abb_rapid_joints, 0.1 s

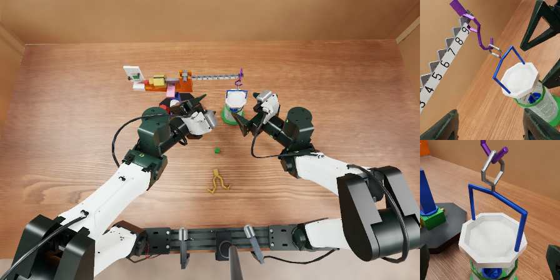R joints 13 94 30 49 -30 -7, 386 -86 150, 73 65 -22, 66 -75 -1, 92. L joints -24 80 35 30 21 42, 355 32 212, 69 -69 -23, -66 -47 -59, 51. Camera 61 25 785, 32 0 -95, -2 -100 -1
T_ROB_R: MoveAbsJ [12.5,93.9,29.6,49.2,-29.6,-7.0], vmax, fine, tool0;
T_ROB_R: g_MoveTo 92.3;
T_ROB_L: MoveAbsJ [-24.1,79.6,34.7,30.3,21.5,42.4], vmax, fine, tool0;
T_ROB_L: g_MoveTo 51.4;

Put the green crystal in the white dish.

T_ROB_R: MoveAbsJ [11.9,93.4,29.1,48.1,-30.2,-7.9], vmax, fine, tool0;
T_ROB_R: g_MoveTo 93.4;
